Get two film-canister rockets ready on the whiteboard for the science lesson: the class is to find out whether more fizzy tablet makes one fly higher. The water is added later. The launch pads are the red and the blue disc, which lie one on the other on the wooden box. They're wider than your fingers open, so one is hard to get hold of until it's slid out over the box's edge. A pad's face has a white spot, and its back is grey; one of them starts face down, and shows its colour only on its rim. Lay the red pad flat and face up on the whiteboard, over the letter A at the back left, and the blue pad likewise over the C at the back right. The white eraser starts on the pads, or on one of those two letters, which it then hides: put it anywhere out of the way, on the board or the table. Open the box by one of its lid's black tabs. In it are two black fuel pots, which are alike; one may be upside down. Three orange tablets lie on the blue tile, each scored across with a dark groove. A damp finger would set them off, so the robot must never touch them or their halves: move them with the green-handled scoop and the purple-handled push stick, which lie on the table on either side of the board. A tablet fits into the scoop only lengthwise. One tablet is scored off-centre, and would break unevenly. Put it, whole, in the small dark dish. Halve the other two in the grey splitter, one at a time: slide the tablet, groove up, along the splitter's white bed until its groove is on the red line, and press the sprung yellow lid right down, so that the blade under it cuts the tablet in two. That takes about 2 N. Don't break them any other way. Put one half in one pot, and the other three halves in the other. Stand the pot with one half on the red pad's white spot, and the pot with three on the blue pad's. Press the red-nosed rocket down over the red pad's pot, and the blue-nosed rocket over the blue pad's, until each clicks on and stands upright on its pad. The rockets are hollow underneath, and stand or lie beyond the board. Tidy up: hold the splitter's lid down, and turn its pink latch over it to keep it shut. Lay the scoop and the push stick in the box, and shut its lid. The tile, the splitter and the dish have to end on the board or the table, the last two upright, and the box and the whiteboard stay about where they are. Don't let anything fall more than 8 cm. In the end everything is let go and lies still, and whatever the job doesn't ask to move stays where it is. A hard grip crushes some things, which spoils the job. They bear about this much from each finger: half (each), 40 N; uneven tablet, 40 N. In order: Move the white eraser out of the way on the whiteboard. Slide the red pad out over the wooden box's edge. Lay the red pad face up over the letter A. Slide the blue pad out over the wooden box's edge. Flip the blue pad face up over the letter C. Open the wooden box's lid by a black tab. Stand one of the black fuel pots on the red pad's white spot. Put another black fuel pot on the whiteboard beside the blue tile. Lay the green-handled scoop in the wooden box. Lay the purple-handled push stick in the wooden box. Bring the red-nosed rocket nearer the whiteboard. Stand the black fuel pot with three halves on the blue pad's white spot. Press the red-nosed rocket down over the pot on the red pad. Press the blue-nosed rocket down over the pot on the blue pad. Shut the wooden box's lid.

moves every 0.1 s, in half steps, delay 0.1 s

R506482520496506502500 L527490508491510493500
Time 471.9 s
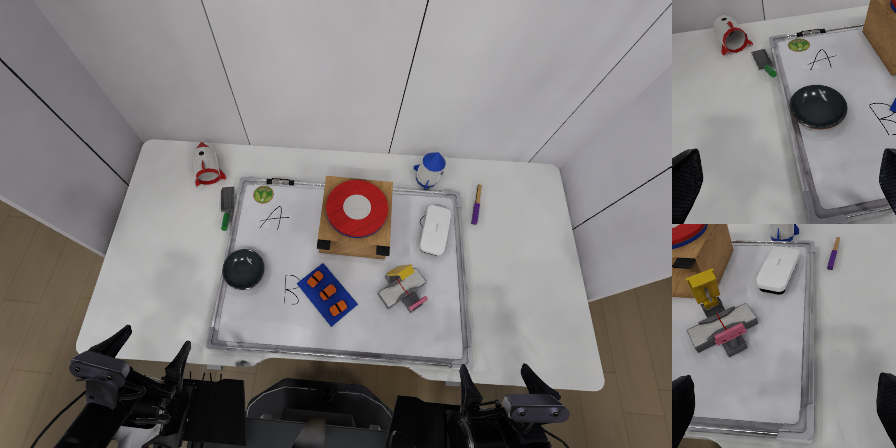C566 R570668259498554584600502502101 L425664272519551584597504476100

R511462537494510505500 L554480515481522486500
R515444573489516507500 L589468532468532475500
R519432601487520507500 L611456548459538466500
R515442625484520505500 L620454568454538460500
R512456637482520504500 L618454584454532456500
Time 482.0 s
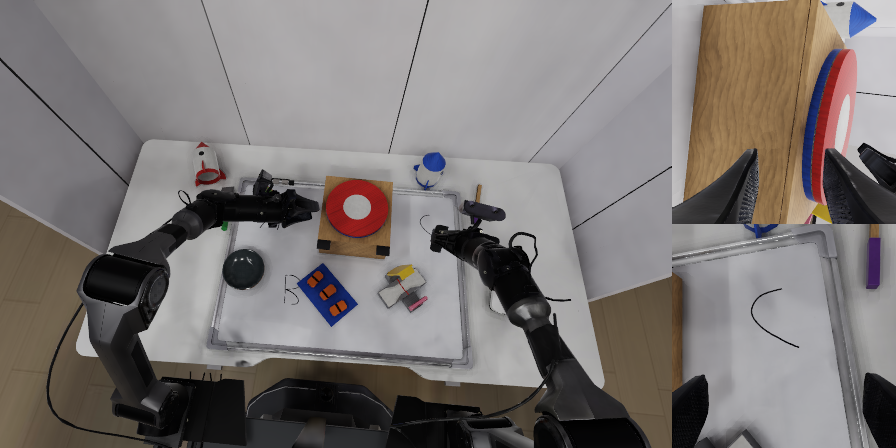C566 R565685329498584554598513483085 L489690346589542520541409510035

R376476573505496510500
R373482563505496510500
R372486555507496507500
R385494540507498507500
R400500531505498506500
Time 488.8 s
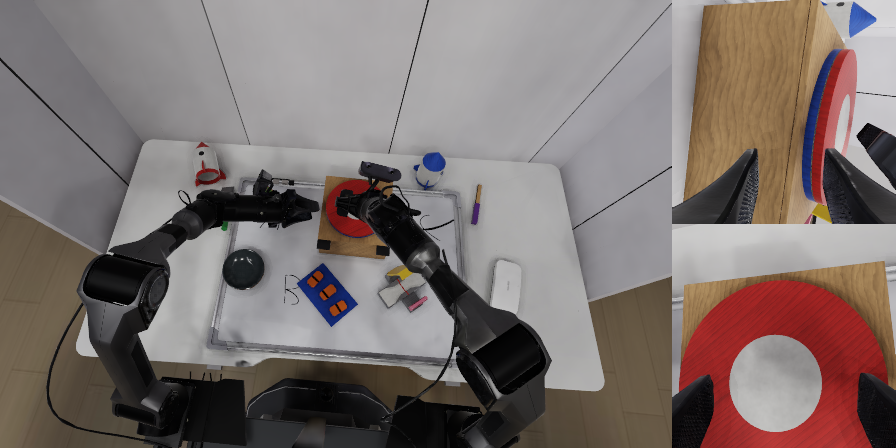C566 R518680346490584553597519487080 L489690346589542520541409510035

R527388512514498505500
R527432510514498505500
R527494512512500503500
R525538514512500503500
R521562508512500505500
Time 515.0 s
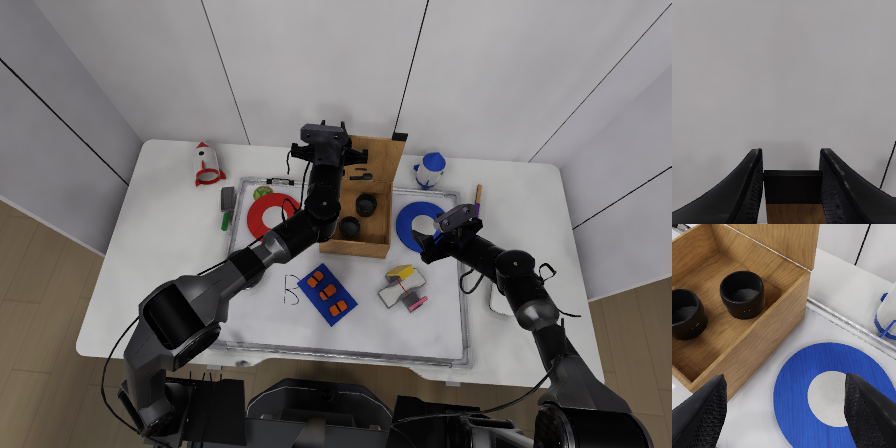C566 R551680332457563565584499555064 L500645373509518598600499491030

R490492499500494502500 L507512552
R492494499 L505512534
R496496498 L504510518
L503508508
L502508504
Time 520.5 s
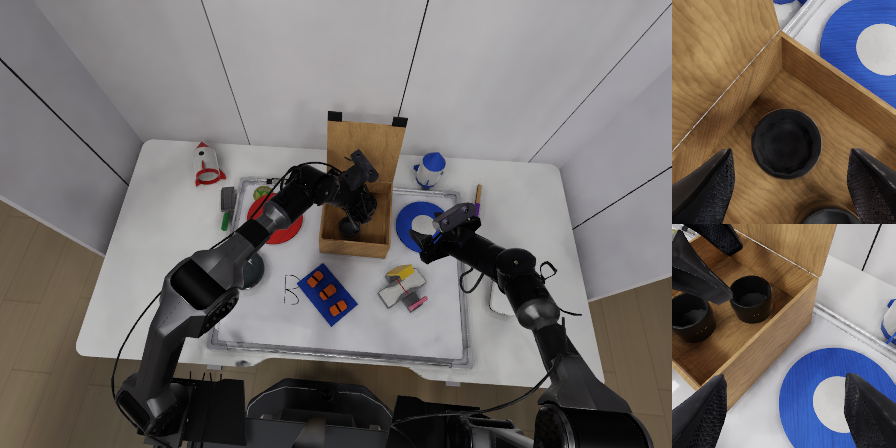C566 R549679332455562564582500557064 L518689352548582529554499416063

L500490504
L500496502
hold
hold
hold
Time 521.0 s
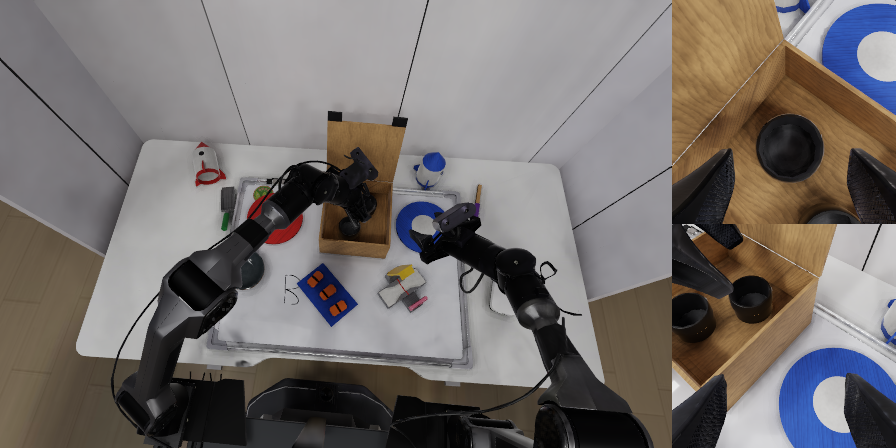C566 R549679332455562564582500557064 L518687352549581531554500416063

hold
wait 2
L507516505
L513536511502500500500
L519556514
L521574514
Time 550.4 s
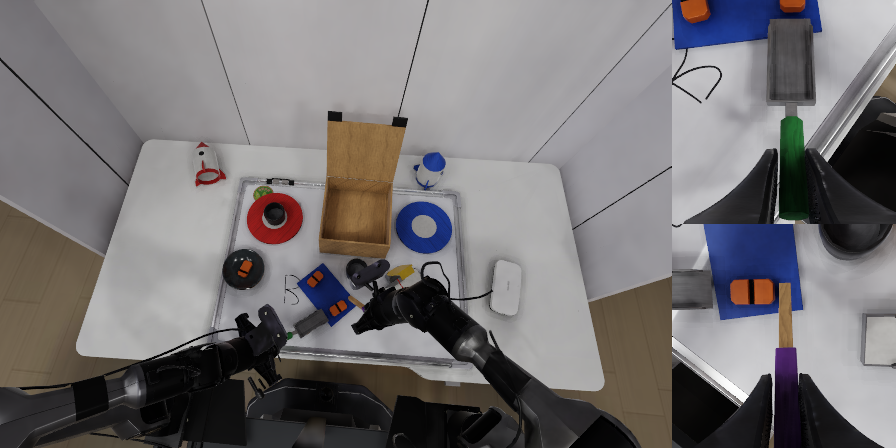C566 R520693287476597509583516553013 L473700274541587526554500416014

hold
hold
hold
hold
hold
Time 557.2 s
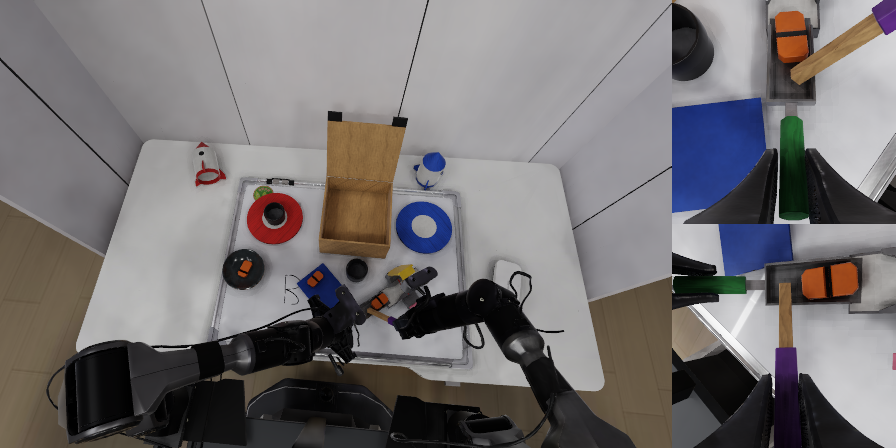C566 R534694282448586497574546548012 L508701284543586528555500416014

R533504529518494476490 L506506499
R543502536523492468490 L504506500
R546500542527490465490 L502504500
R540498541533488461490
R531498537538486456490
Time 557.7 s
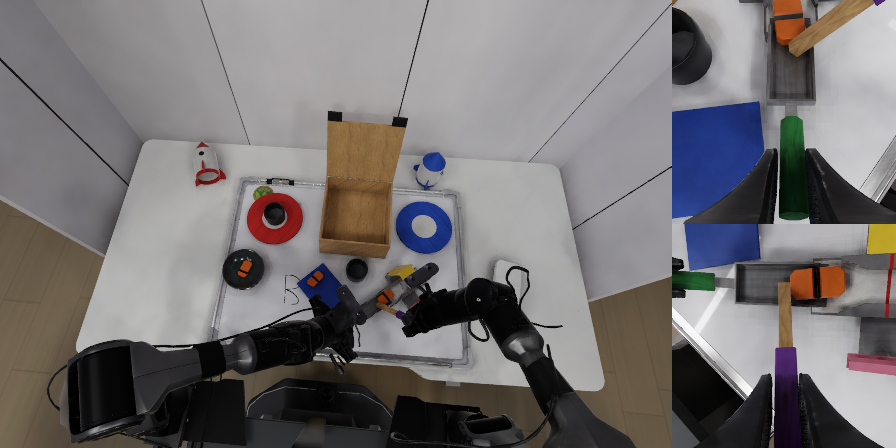C566 R540695285461592503577530557012 L509702284544586528554500416014

R523498528535486463490
R516496523529488469490
R516496517518492480490
R518496517513496489490
R520496516508500495490
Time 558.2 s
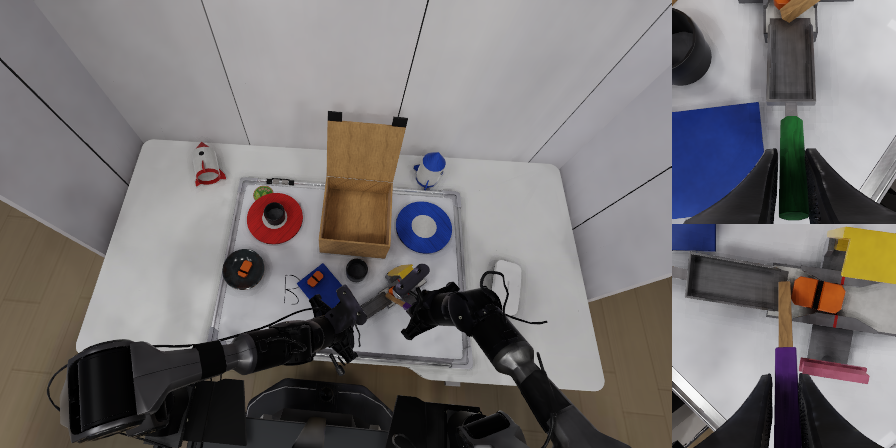C566 R543696289480597516574504568012 L509702284544586528554499416014

R520496518506502497490
R515494515506500499490
R507494511
R503494510
R501494510
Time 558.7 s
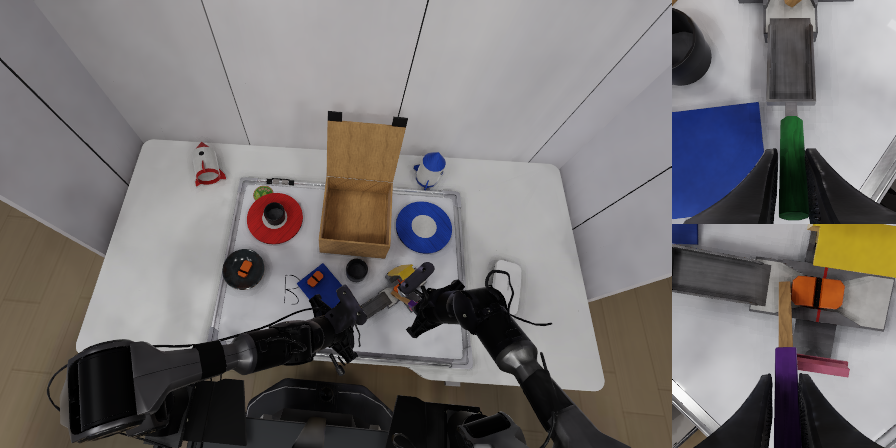C566 R546696290482597517574502568012 L509702284544586528554499416014

R501494510
R501494510
R501494508
R501496508
R501496506
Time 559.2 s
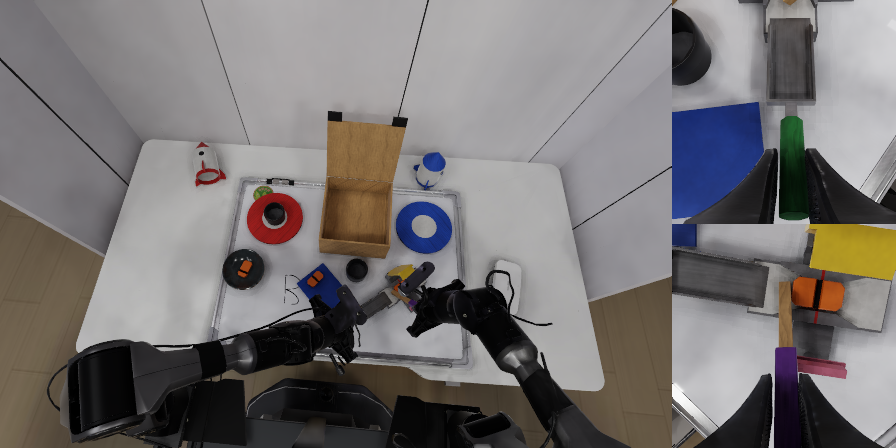C566 R546696291482597518574501568012 L509702284544586528554499416014

R500496504
R500496502
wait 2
R493484495498500498490
R489472487496502496490
R484448495496502496490
R480432504494500497490
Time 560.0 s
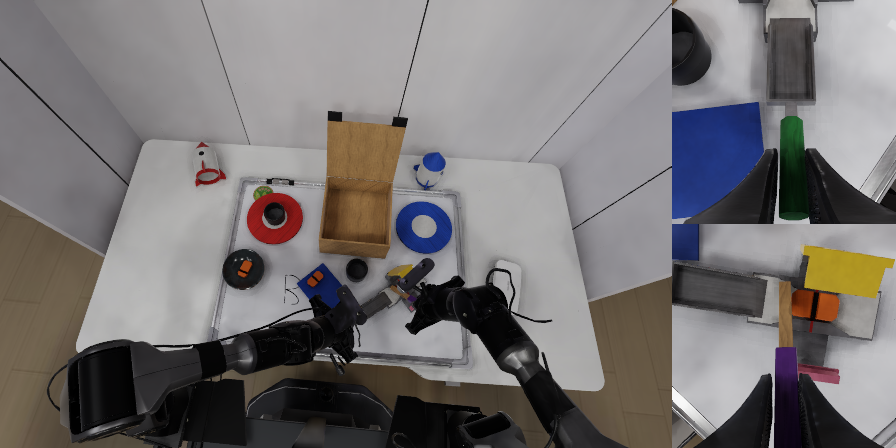C566 R545692292482596520574500567012 L509702284544586528554499416014

R476418518
R472412525
R484436525496500498490
R500458522
R524486520494498499490
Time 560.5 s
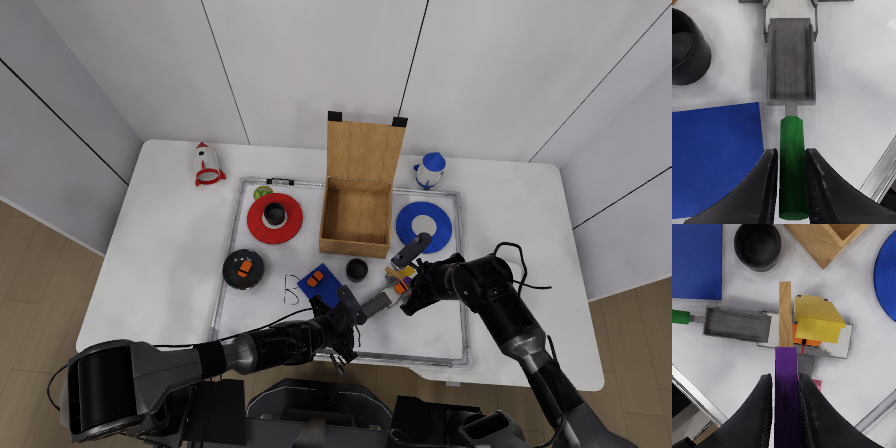C566 R540674298481596521574499568012 L509702284544586528554499416014

R542502522494498497490
R546522502494498497490
R540534480
R533542461
R530540453
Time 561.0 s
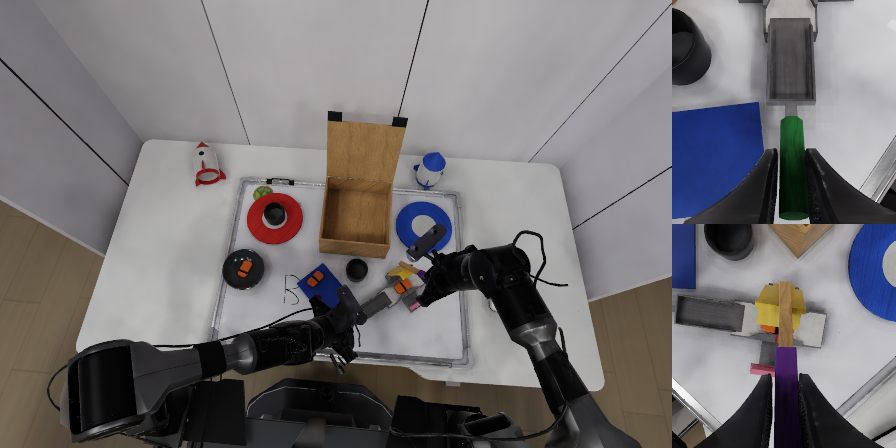C566 R548675300483597520574499568012 L509702284544586528554499416014

R528542451500500500490
R526548454
R521550462
R515550471
R508544479
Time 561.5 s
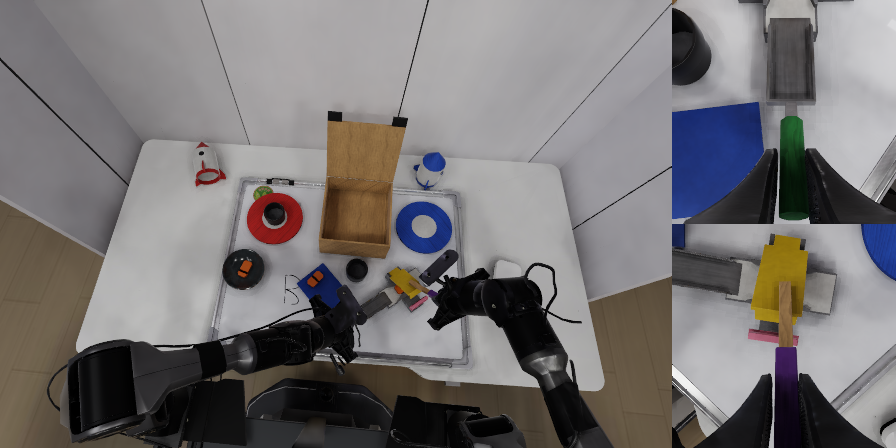C566 R554683292484596521574498568012 L509702284544586528554499416014

R505540484
R503536486
R501534486496500502490
R501524488
R499520486494500501490
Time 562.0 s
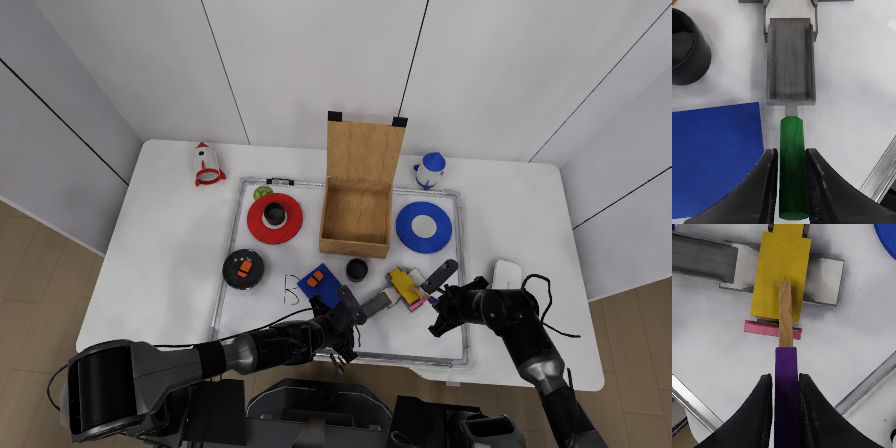C566 R555689291483596522573497568012 L509702284544586528554499416014

R501518484492500501490
R501518484492502499490
R499502486492500499490
R499484488490500499490
R498468500490500501490
R499456510492500501490
R502456526
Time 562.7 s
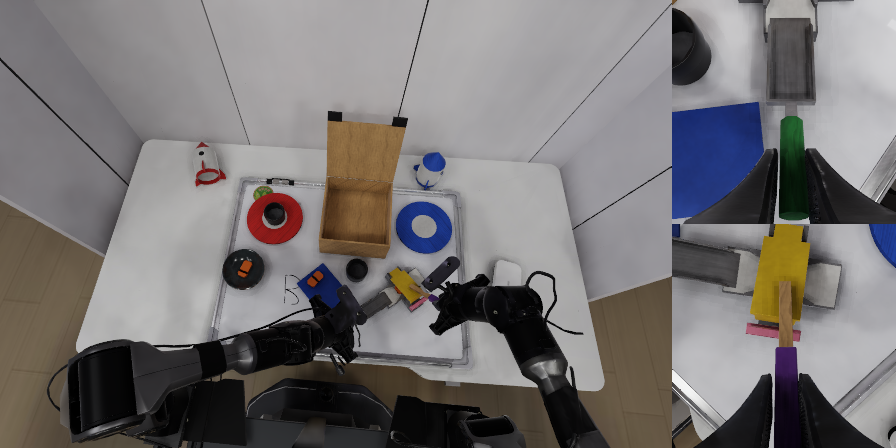C566 R555686292482596521573499568012 L509702284544586528554499416014

R507460536496500498490
R513476535
R519490530
R520522520498500498490
R517548513500500498490
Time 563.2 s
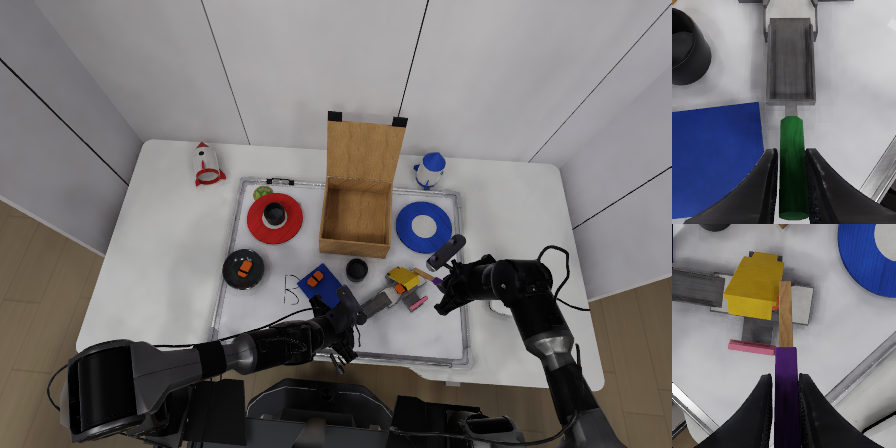C566 R557680299482596521574499567012 L509702284544586528554499416014

R512566505
R510572501
R504564496498500500490
R497556494496500502490
R496534496
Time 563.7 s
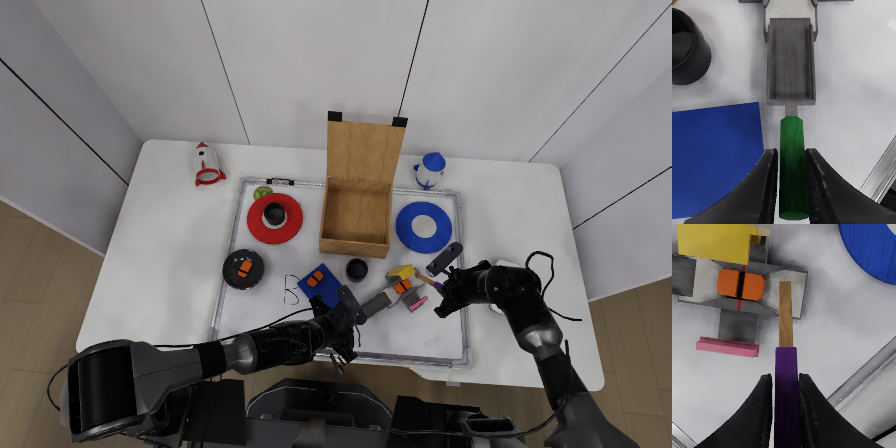C566 R559692299484597520574498568012 L509702284544586528554499416014

R498518498
R498508498
R498506498
R498506498
R498506498
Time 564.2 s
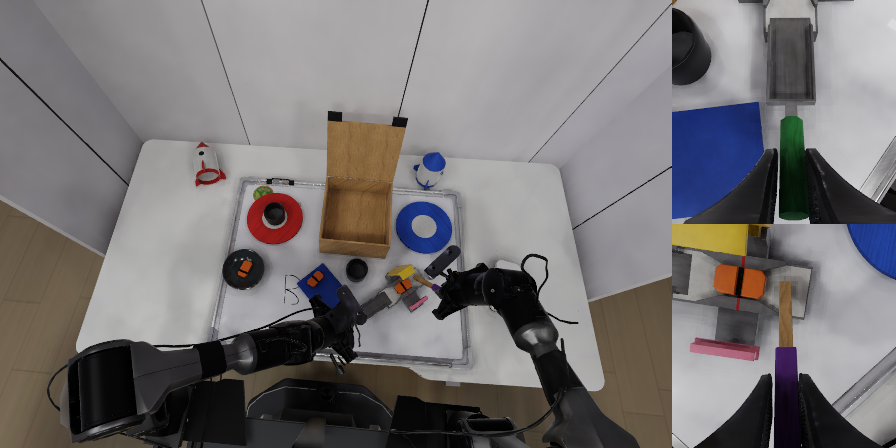C566 R559694299483597520574499568012 L509702284544586528554499416014

R498504498
hold
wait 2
R496486500
R494472501496500500490
R489448511498500502490
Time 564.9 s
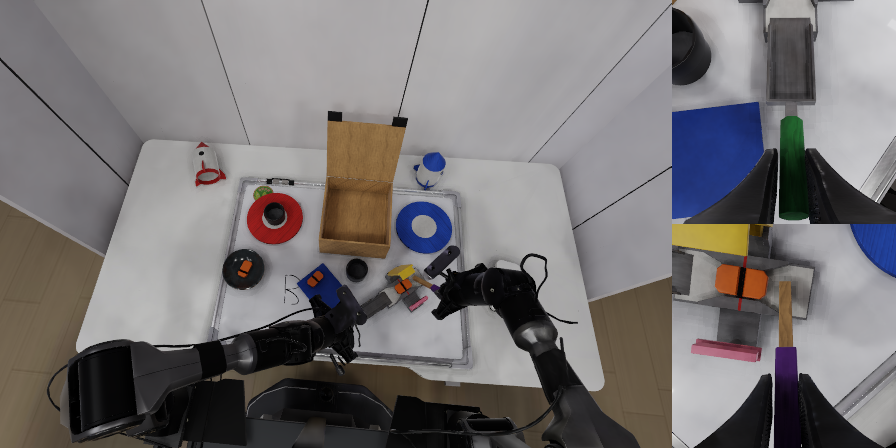C566 R559694299483597519574500567012 L509702284544586528554499416014

R486428521500500504490
R481410532503500506490
R475400536505500506490
R477416532505500506490
R480432526505500506490
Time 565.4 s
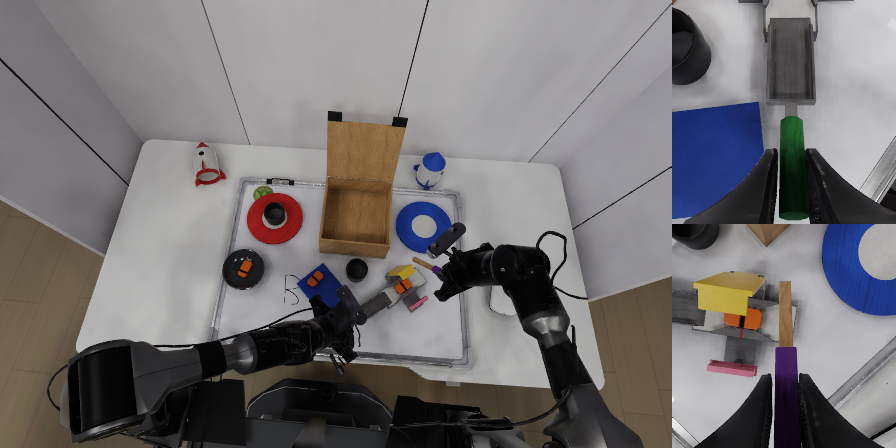C566 R556679306480595522574500567013 L509702284544586528554499416014

R487462513
R490480505
R479494488
R466500477
R461504465498502498490
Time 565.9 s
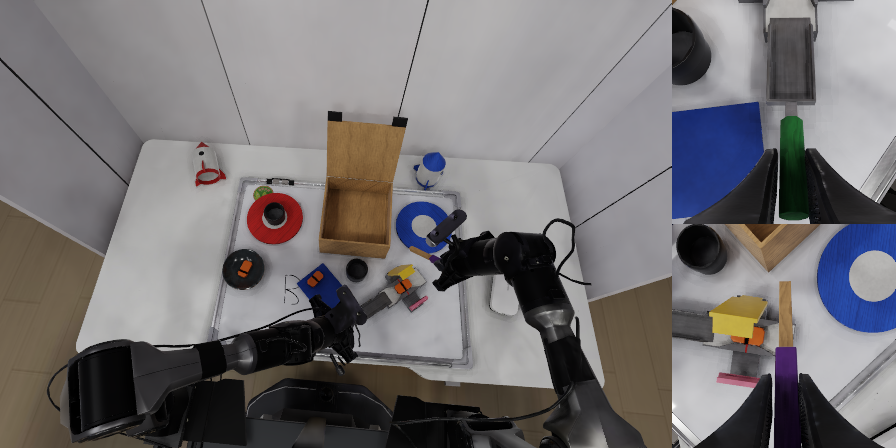C566 R553674308478595523574501568013 L509702284544586528554499416014

R464504461
R486512459495502492490
R504520457493500489490
R520526456495500490490
R528528453499498494490
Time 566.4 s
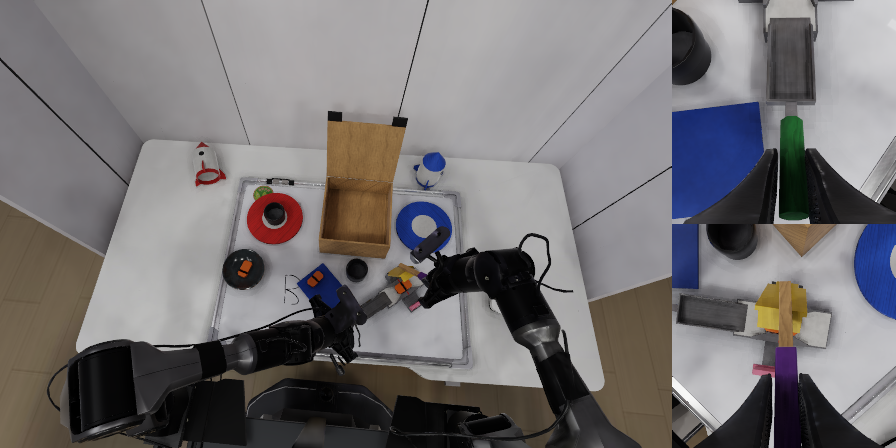C566 R548677300480596519574502567013 L509702284544586528554500416014

R530532457
R531534463
R524536474
R518534480
R511530487
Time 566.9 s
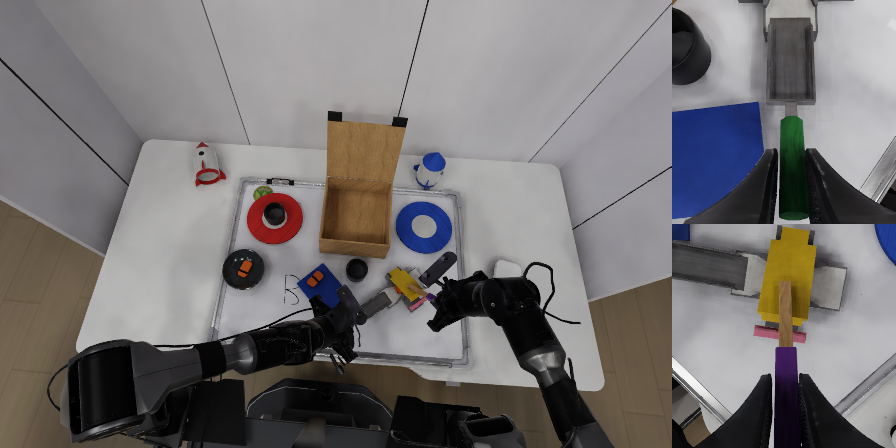C566 R554685291482597518573501568013 L509702284544586528554500416014

R507526491
R505522492502500498490
R505522492
R503516494
R504508496
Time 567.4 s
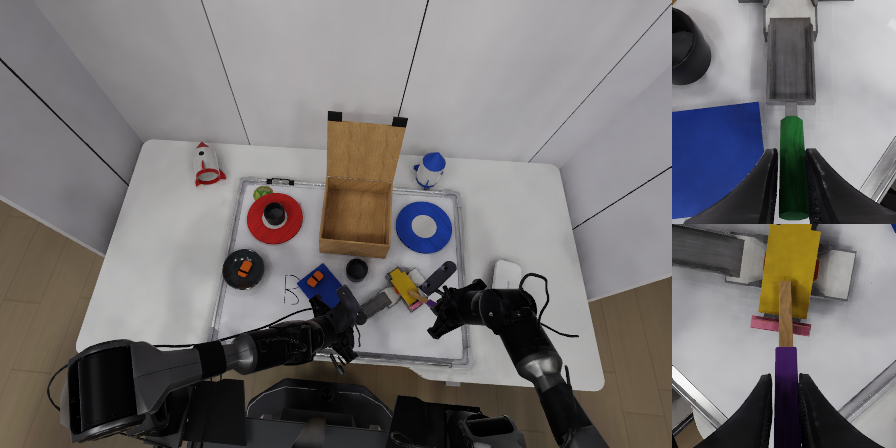C566 R555691289482597519573500568013 L509702284544586528554500416014

R504506496
R504506496
R504506496
R504506496
R502506498
R502506498
R500488498496502500490
R498472500
R499456510
R500444520
R503446534
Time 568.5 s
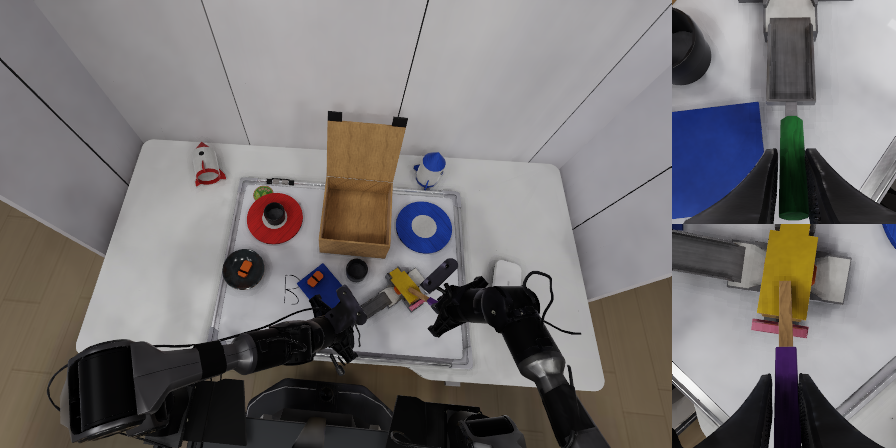C566 R554687291482597519574501568013 L509702284544586528554500416014

R508450541500500498490
R516466541
R521478536
R522510524502498498490
R517536515
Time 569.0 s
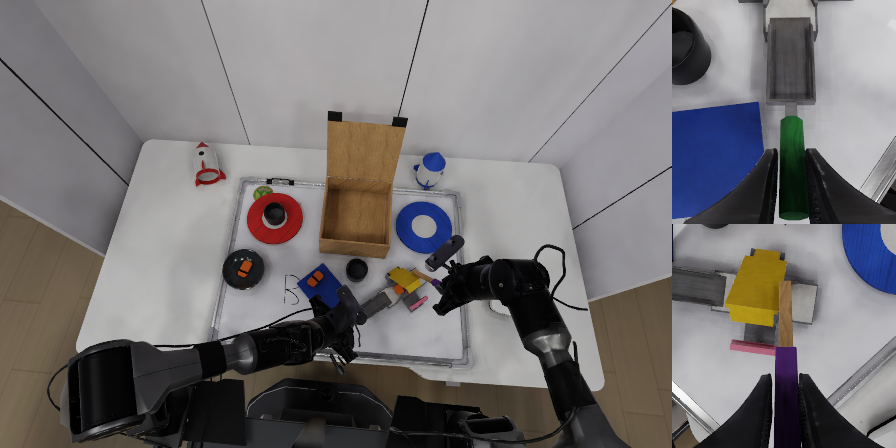C566 R556681299482597519574501567013 L509702284544586528554500416014

R515554507
R510562505
R504554502
R498544500500502502490
R496522502
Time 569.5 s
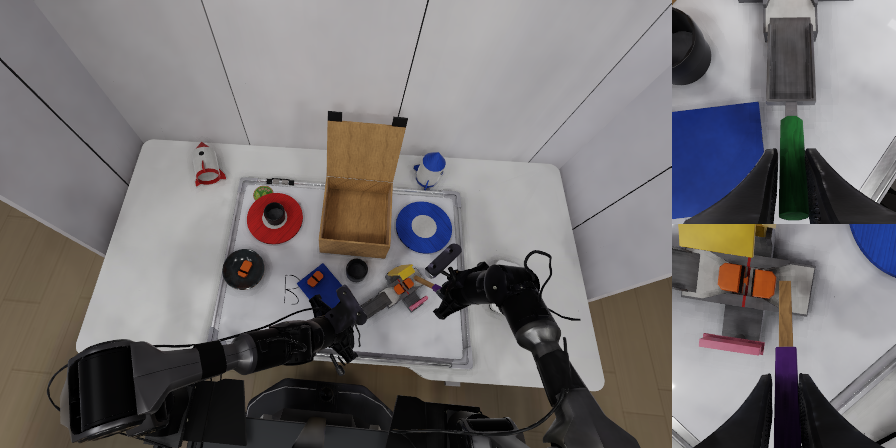C566 R559693298483597518573500568013 L509702284544586528554500416014

R496506504
R498498504
R498496504
R498496502
R498496502
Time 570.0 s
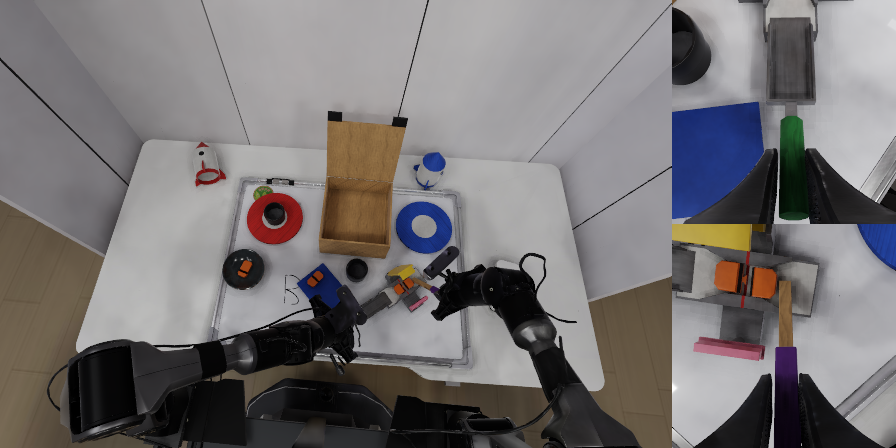C566 R559695298483597518574501567013 L509702284544586528554500416014

R500496502
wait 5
R488498495
R475500486
R464500481
R462502475
R464504475
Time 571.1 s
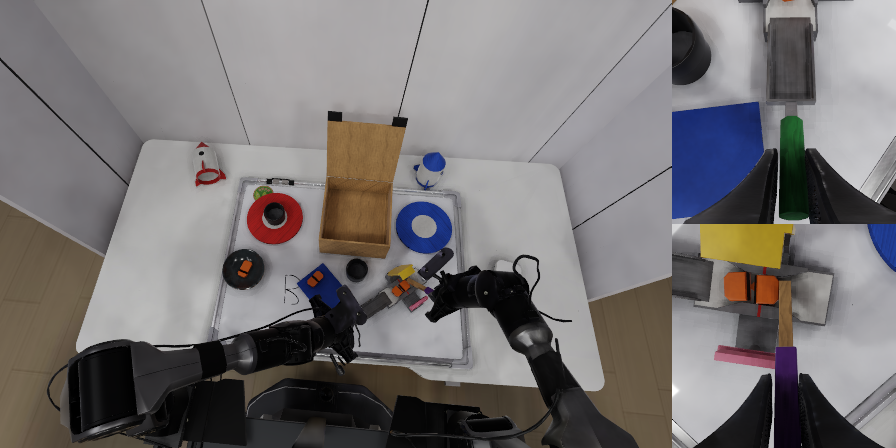C566 R555695297482597518574502567013 L509702284544586528554500416014

R464504475
R463504473
R463504473
R468504475
R472502476
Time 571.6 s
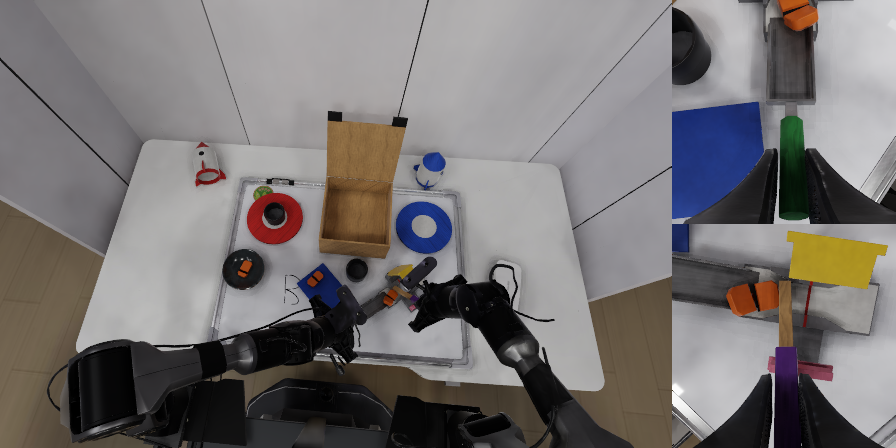C566 R546695292482597518574502567013 L509702284544586528554500416014

R474502476
R476502476498500498490
R500492482
R523480488496498496490
R530458477494500501490 L494482501502500496490
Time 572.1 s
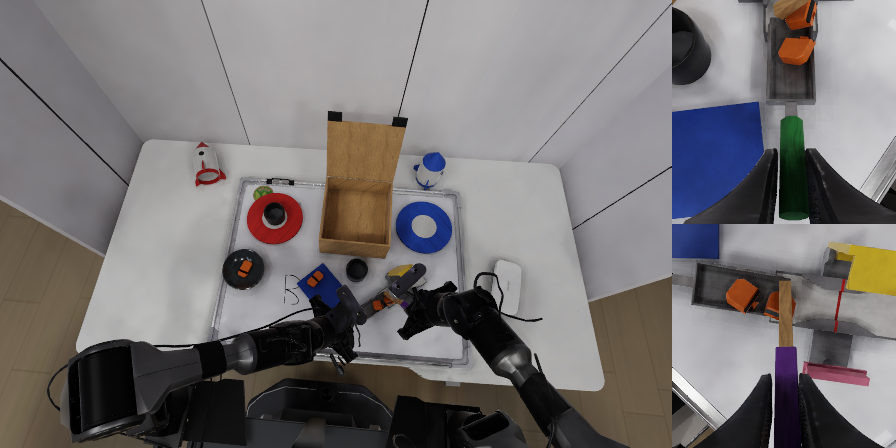C566 R542693289482597518574502567013 L509702284544586528554500416014

R529438467492502505490 L488464499505500492490
R492436455484508522490 L469456515505500492490
R455440446475512534490 L456450530505500492490
R425448474473512539490 L440448553505498490490
R412452508475510536490 L426450567505494488490
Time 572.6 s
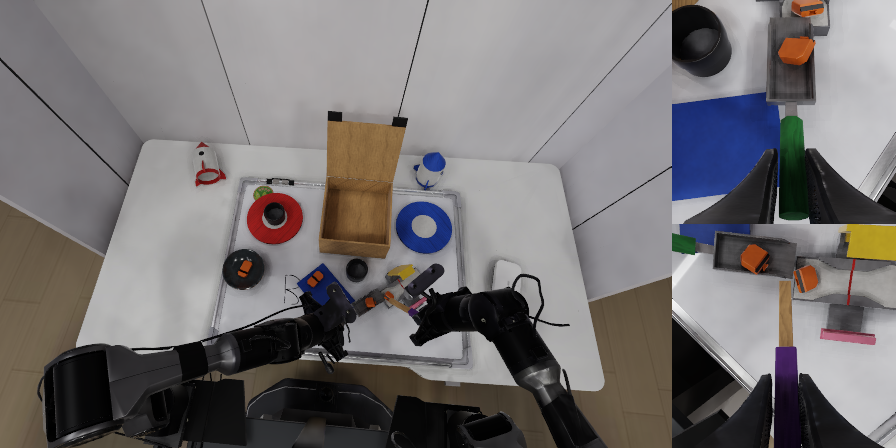C566 R541682283471595510576516563013 L503698286544585529554501416014

R398462545477510532490 L431460562507494487490
R387472564474508528490 L444468553509494485490
R393494562476506522490 L467494537509494487490
R404510553480504518490 L484514525507496487490
R438534530485502509490 L498508518507496489490
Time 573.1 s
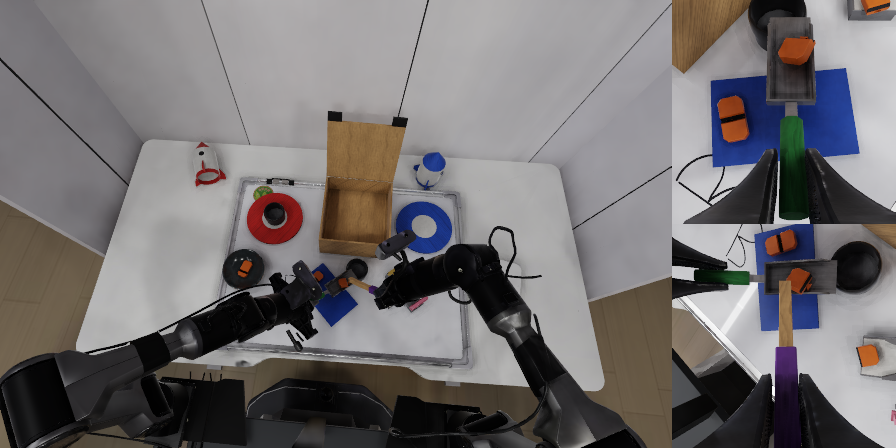C566 R521676294452588500574540554013 L489696295545584531557500418014

R467548513490500505490 L506496518507498489490
R484538505 L507486515505498490490
R492524499 L507484515505498492490
R495512494 L507484513505498492490
R497508494 L507484513505496492490
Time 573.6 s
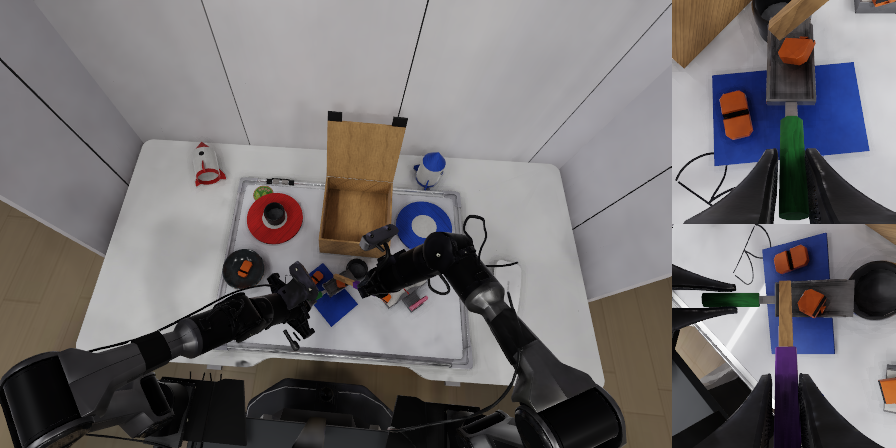C566 R516681298449586496573545551013 L488698295546583531557500418014

R497508494 L507486511505496493490
R497508494 L505490508504498496490
R498506496 L502492504
L502494502
L502496500
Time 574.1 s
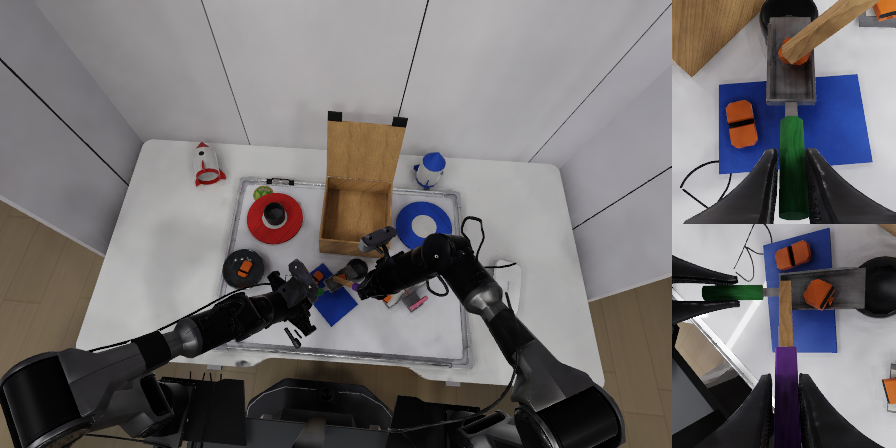C566 R515682297449586495573546551013 L489697297547582533558500419014

L502496500
hold
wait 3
R516496480498498498490
R533494461
R565492442503500492490
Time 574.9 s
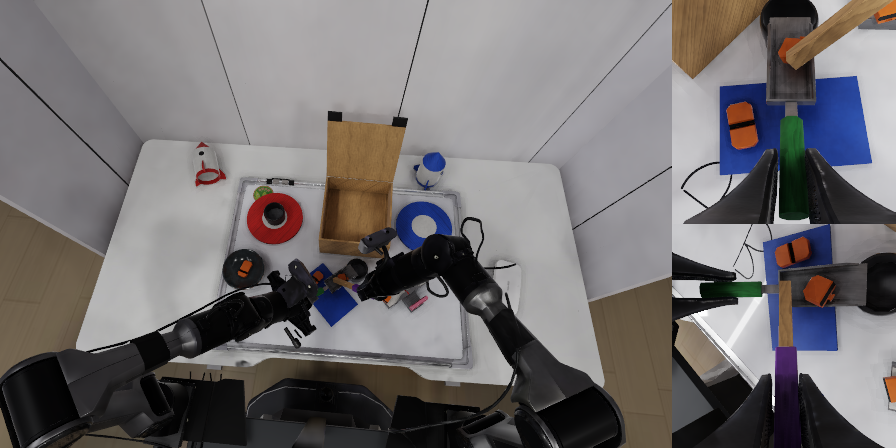C566 R516683296450586495573546551013 L489697297548581534558500419014

R592492432509500485490
R611500434512502479490 L494496497487500515490
R617508437514502475490 L485490491477500530490
R604512471513502471490 L491482493471500539490
R588512500513502469490 L495482494470500543490
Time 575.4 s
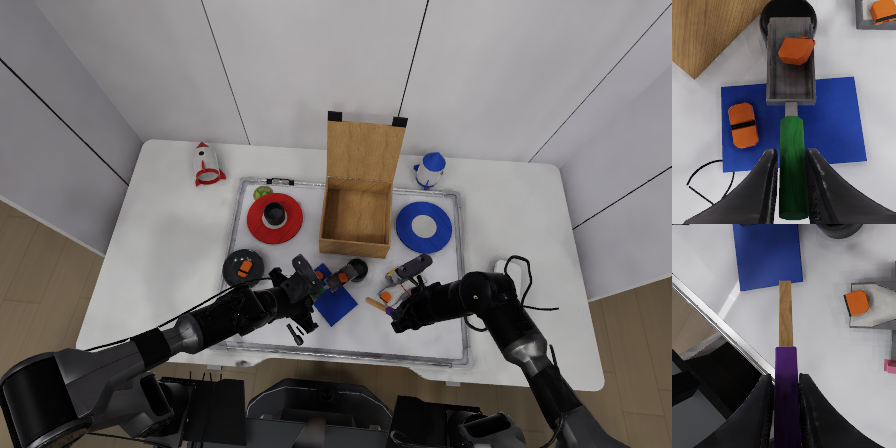C566 R534682284459591502578534553013 L489694297542586529558500418014

R564514541511502471490 L500484498473500537490
R548516566510502473490 L500486500477500532490
R531526559506504481490 L502490504482500526490
R522536542503504488490 L505492506484500524490
R514526523501504492490 L500500502489500517490
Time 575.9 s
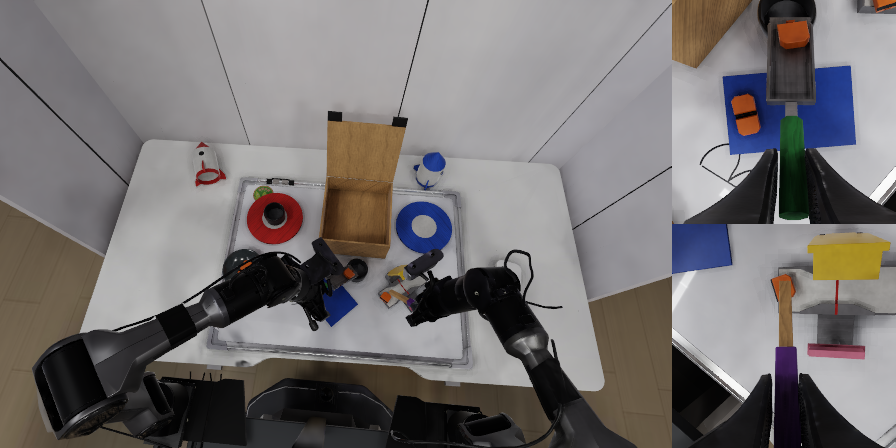C566 R543687290474596506581518555013 L492688299525595517558499418014

R511514511 L496506498493500511490
R510504505 L492512497495498508490
R508502503 L492512497495498508490
R508502501 L492512497495500507490
R508502501 L492512497497500506490
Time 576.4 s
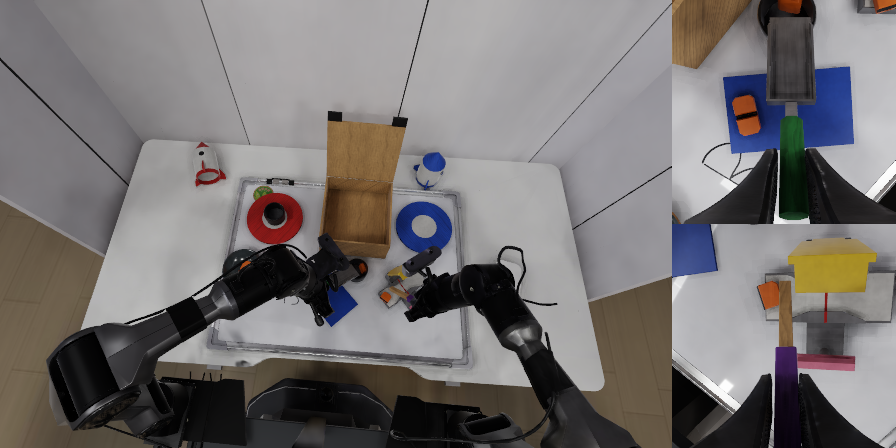C566 R544689292476597507582517555013 L493687299522597514558499418014

R506502501 L492508497497500506490
R504500502 L494506497
L496504498
hold
hold
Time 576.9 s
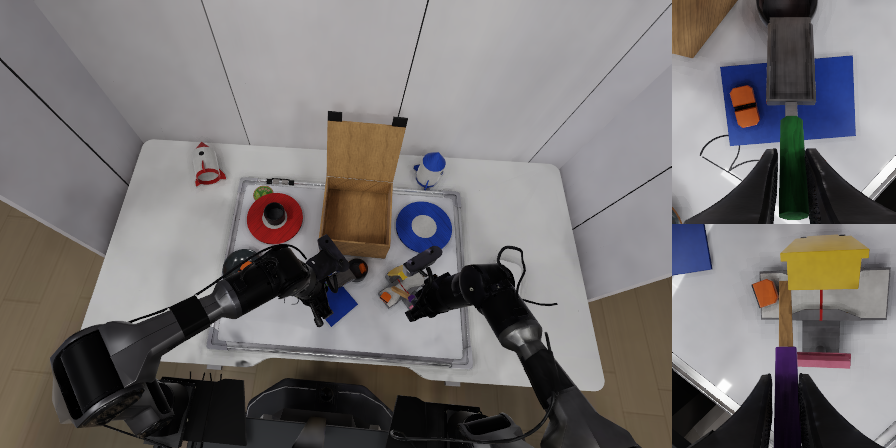C566 R545689292477597507583516554013 L492688298519597512558499418014

hold
R502500500 L492478495
R506500501502502500490 L481456490502498500490
R504500502 L484454479505498493490
L492458473511498485490
L523494462518500474490
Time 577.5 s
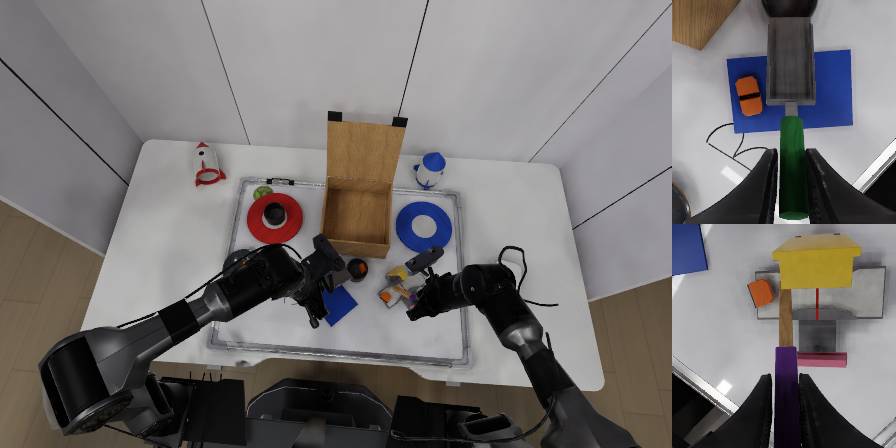C566 R545690292477597507583516553013 L489683297519597513559499419014

L550526453523502466490
L567544444525504460490
L573548437524506458490
L561548442521506462490
L550546451517506468490
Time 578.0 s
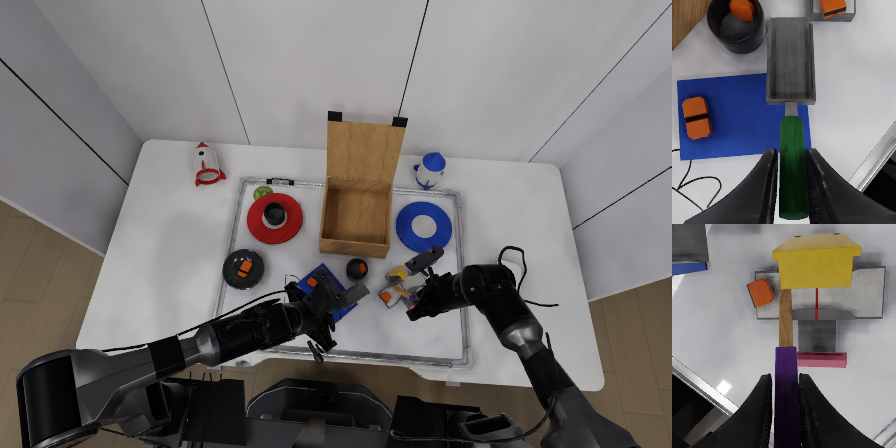C566 R545690292477597507583516553013 L498691286538589526557500418014

L531552465510506481490
L516560475503506492490
L507544483
L503522488
L505506490
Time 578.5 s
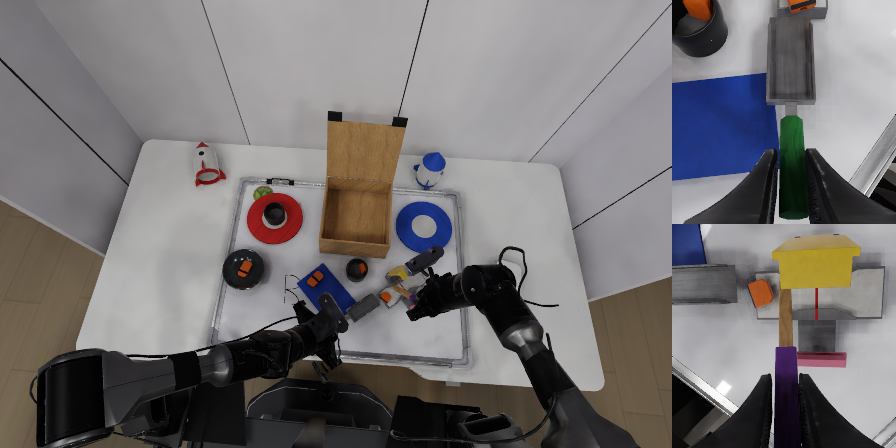C566 R545690292477597508583516553013 L502701282546583531556501417014

L505502490
L503502490
L503504490
L503502492
L501502494
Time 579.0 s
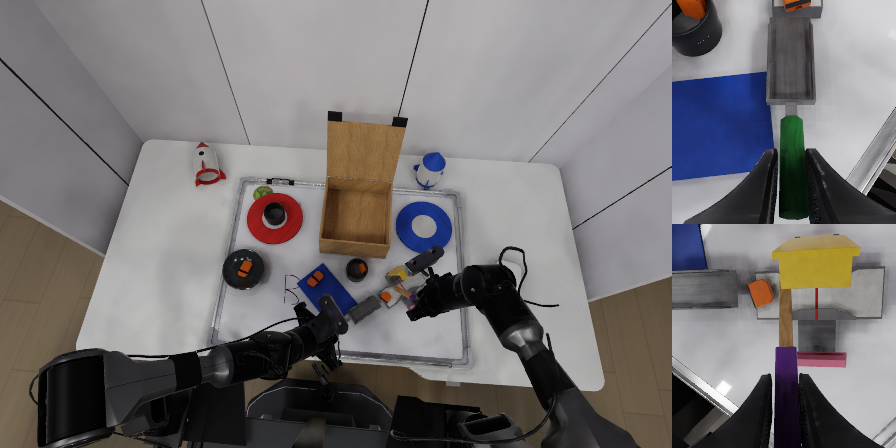C566 R545690292477597508583516553013 L502702281547583531555500416014

hold
hold
hold
hold
R500510500 L504510504
R498520502 L508522505
